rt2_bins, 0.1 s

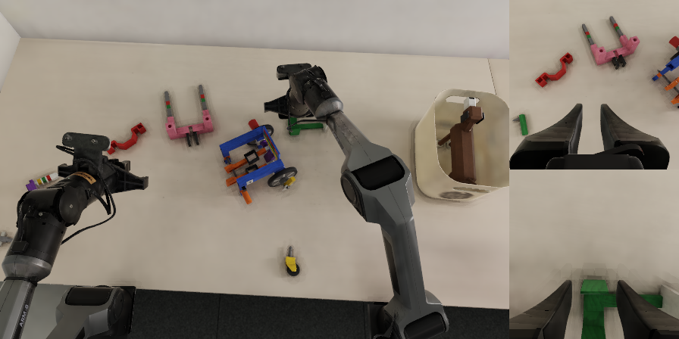R 495 -76 41, 25 4 -97, 14 -99 0, 41. L 261 281 200, 62 -6 -78, -10 -99 0, 17. Camera -3 0 878, 37 2 -93, 6 -100 0

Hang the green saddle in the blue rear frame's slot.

0 128 128 127 128 128 128 142 128 128 128 128 128 128 209
